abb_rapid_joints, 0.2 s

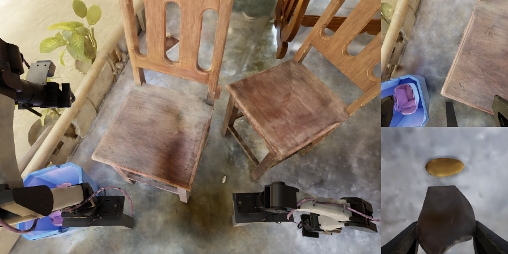R joints -100 192 91 25 0 -1, -59 -646 98, -4 -23 -97, -99 15 0, 48. L joints 13 73 91 -80 6 10, 270 355 815, 48 1 -88, 2 -100 0, 90. Camera -134 -44 1367, 47 -1 -88, -2 -100 0
T_ROB_R: MoveAbsJ [-100.1,192.5,90.8,25.2,-0.3,-1.3], vmax, fine, tool0;
T_ROB_R: g_MoveTo 48.2;
T_ROB_L: MoveAbsJ [13.0,73.4,91.4,-79.9,5.8,10.2], vmax, fine, tool0;
T_ROB_L: g_MoveTo 89.6;

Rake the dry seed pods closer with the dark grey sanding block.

T_ROB_R: MoveAbsJ [-100.3,192.3,90.6,24.6,-0.1,-1.1], vmax, fine, tool0;
T_ROB_R: g_MoveTo 5.3;
